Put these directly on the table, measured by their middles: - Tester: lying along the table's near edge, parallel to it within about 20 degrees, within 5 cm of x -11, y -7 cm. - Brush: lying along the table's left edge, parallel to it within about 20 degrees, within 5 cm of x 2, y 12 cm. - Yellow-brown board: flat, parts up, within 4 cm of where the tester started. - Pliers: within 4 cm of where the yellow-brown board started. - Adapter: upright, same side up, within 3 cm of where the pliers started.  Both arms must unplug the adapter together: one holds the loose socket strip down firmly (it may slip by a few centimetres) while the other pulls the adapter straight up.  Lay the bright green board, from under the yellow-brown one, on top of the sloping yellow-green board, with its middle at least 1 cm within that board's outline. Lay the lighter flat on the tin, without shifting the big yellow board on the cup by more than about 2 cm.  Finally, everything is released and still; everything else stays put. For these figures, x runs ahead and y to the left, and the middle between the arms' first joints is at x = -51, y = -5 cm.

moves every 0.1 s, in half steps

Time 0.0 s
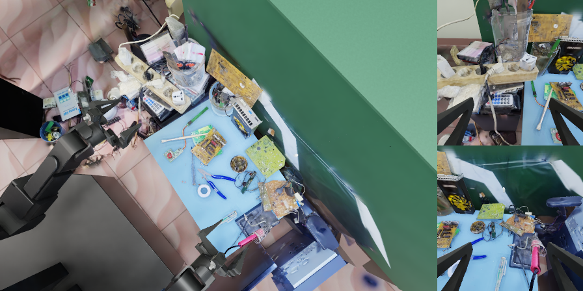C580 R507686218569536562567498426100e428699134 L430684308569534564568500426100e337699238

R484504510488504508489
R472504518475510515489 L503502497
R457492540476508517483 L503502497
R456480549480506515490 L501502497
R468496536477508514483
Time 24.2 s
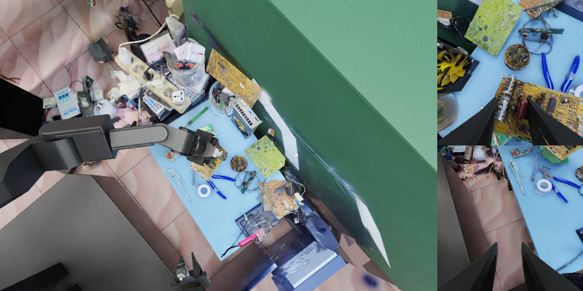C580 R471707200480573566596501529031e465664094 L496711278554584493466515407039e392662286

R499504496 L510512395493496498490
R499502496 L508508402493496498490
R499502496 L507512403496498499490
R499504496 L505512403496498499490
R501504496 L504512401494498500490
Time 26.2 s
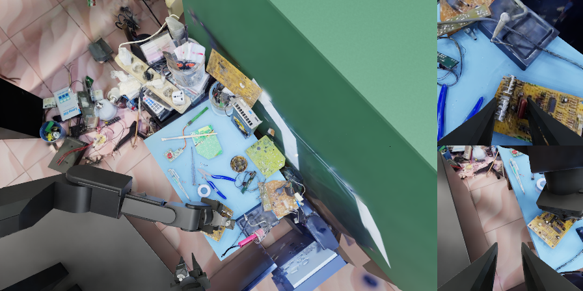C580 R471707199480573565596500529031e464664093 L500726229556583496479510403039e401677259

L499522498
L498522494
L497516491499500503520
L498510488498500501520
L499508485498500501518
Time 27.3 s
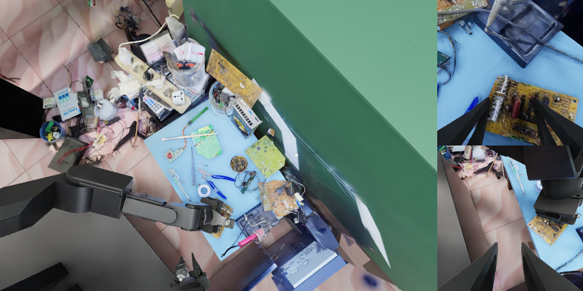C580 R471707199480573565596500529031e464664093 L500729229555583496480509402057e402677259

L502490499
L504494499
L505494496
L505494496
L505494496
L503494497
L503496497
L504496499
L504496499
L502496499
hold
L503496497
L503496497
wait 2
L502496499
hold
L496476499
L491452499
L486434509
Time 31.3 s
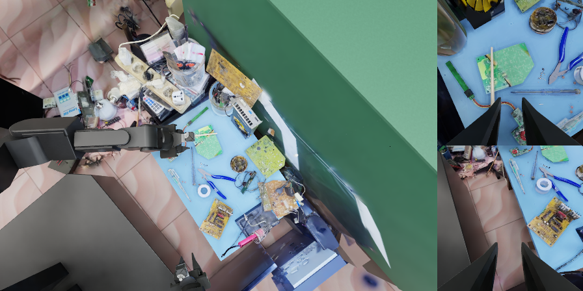C580 R471707199480573565596500529031e464664093 L470714289555583505506502400027e366670291

L476526540497492503500
L481534536497494503500
L475540545498492505500
L476534542498492505500
L484532529499492504500
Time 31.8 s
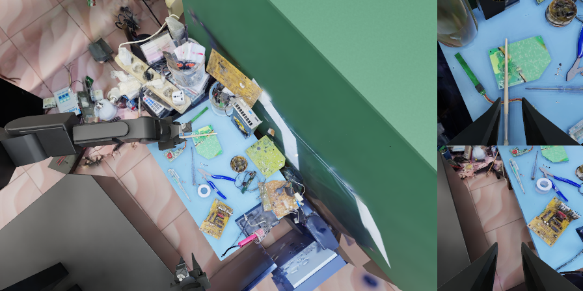C580 R471707199480573565596500529031e464664093 L468718296555584506509501400027e364670292

L493532515499494503500
L494532506
L492534507
L494532502
L495534498
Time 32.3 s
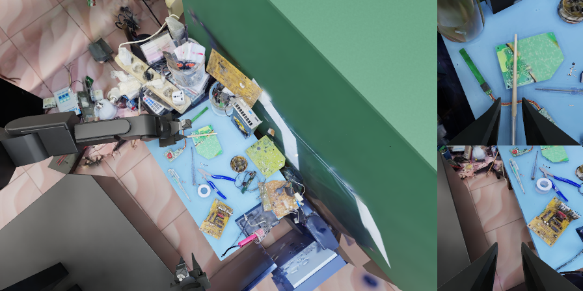C580 R471707199480573565596500529031e464664093 L467722299555583507511501401027e364670292

L498534494
L495528493
L492524494
L491520493
L492520494
L494520494
L494520494
L493520492
L493520492
L493520492
L493520492
L493518492
L493518492
L496514495
L496514495
L495514493
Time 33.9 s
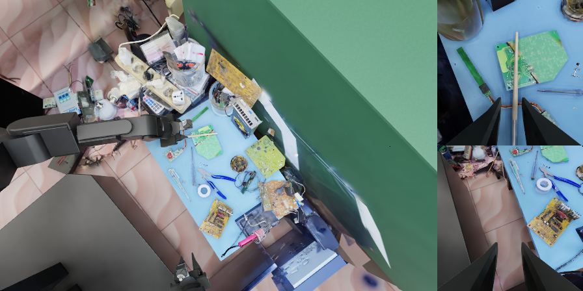C580 R471707199480573565596500529031e464664093 L468724299554584507511501401027e365670291

L495512493
L495512493
L495512493
L495512493
L495512493
L496512495
L496512495
L495510498
L495508498
L495508498
L497508497
L497506497
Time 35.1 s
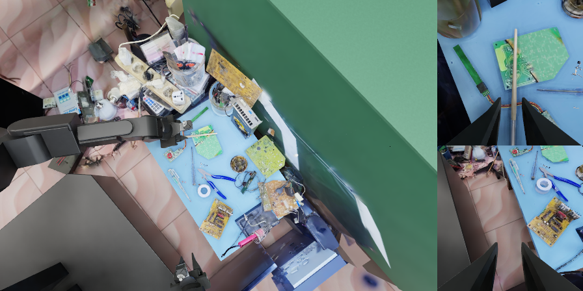C580 R471707199480573565596500529031e464664093 L467725299554584507511501401027e365670291

hold
hold
hold
L503508497500502500500
L504516494500504500500
L504522494
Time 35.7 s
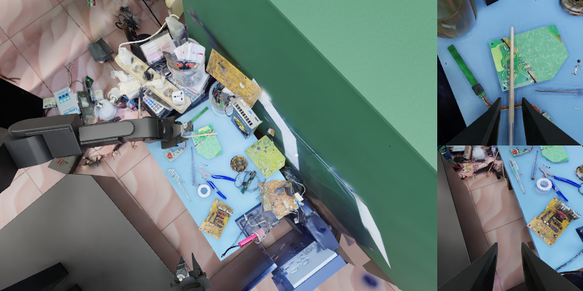C580 R471707199480573565596500529031e464664093 L468727298554584506510501400027e365671291

L504520499501502502500
L503512501
L501508504
L502504506
L503506503
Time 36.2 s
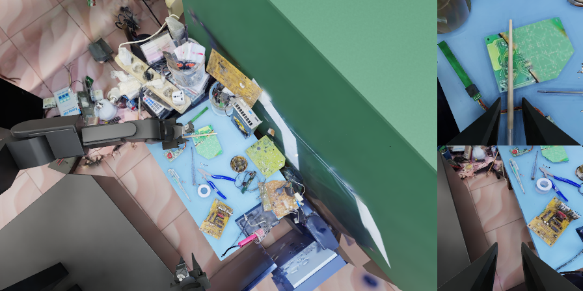C580 R471707199480573565596500529031e464664093 L468730297553584506509501400027e367671290

L503506503
L503502501
hold
L501498504500500500473
L501498504500500500473
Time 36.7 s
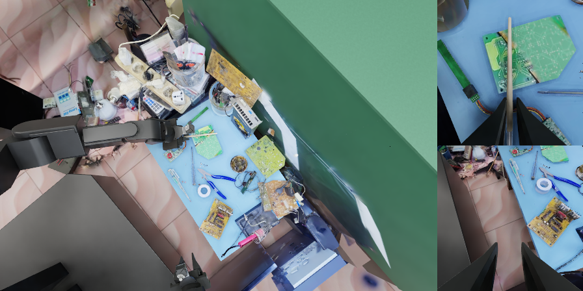C580 R471707199480573565596500529031e464664093 L468731297553584505508501400010e367671290

L501498504500500500487
L501496504500500500494
L501498504500500500494
L502496506500500500494
L502490506
L502482506
L505482507
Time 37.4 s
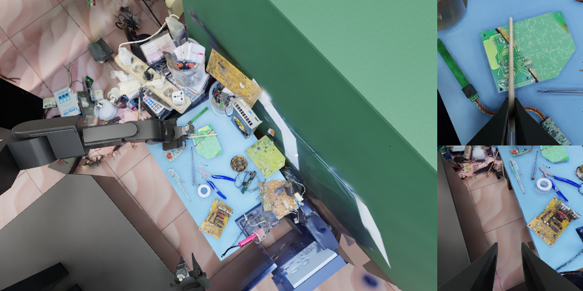C580 R471707199480573565596500529031e464664093 L468731297552585505508501400007e367671290

L505484507
L503486509
L503486509
L503486509
L505486509
L506488504
L504490505
L504490505
L504490505
L506490504
L506490504
L506490504
L504490505
L504490505
L505490502
L505490502
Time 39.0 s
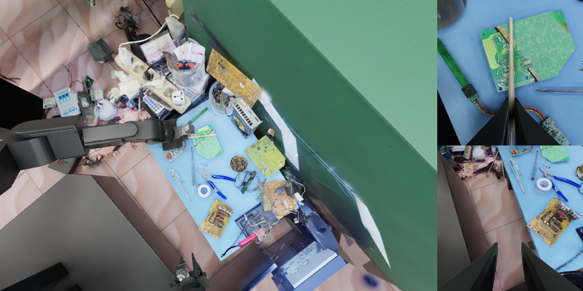C580 R471707199480573565596500529031e464664093 L468731297552585505508501400007e367671290

L509468507504500494494
L515448512507500491494
L507426514507498491494
L496416520506492494494
L487438517507480495494
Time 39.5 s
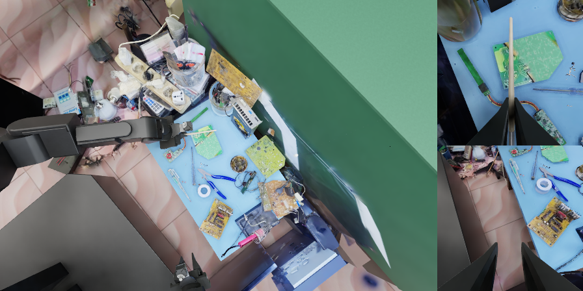C580 R471707199480573565596500529031e464664093 L467720299553584511514504401007e364671291

L482468508506472498494
L476498491502470499494
L469524483501470502494
L470528481499470504494
L478520480501470502494
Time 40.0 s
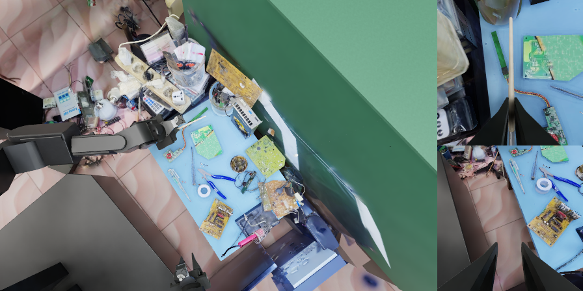C580 R471707199480573565596500529031e464664093 L460719302545584531543510410007e361675287

L479518488502468499494
L470528491501468502494
L467536503499478503494
L471536514498488501494
L477526519499492503494
